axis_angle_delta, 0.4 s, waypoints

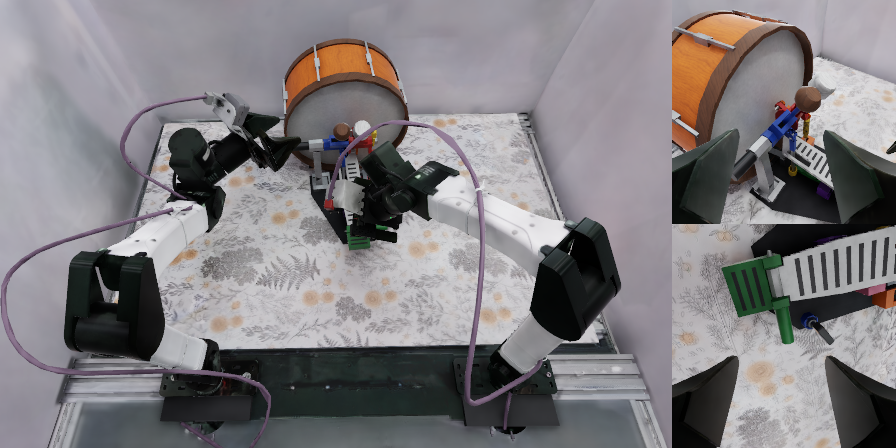R 310 -55 138, 31 37 -88, 95 -10 29, 70. L 424 139 301, 65 -75 13, -76 -65 1, 69. Camera -126 23 853, 51 2 -86, 0 -100 -2

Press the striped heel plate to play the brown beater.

right position: 2.2 -2.6 3.1; rotation: 0.96 -0.23 -0.13 24.7
left position: 0.0 0.0 0.1; rotation: 0.17 0.50 0.85 0.5; gripper: 7.0
